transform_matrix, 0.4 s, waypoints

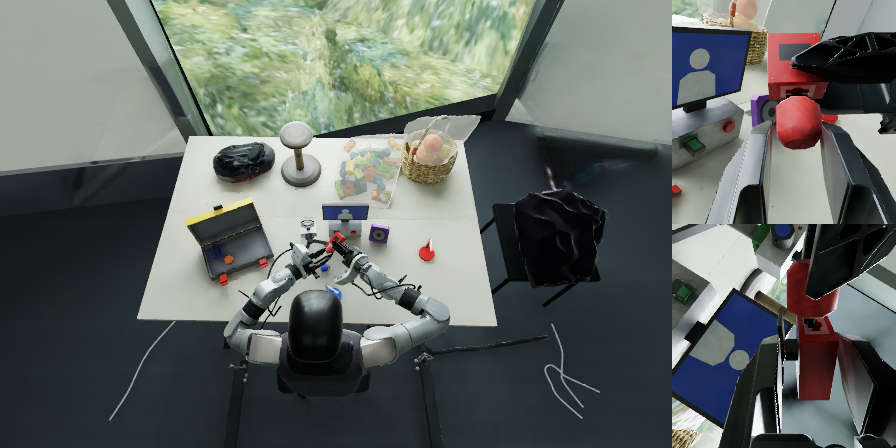R 328 -38 183, 72 63 -29, -11 52 85, 28. L 308 -7 170, 59 -81 -3, -77 -57 28, 23. Camera -144 -41 1193, 47 1 -88, 1 -100 0
right matrix: -0.687 -0.110 0.719 0.328 0.577 0.520 0.630 -0.038 -0.443 0.847 -0.294 0.183; gripper: 0.028
left matrix: 0.243 -0.770 0.589 0.308 0.138 -0.574 -0.807 -0.007 0.960 0.277 -0.033 0.170; gripper: 0.023

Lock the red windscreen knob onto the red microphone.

right matrix: -0.672 -0.100 0.734 0.332 0.593 0.521 0.614 -0.043 -0.444 0.848 -0.291 0.184; gripper: 0.000
left matrix: 0.249 -0.769 0.589 0.306 0.126 -0.577 -0.807 -0.006 0.960 0.275 -0.046 0.167; gripper: 0.000
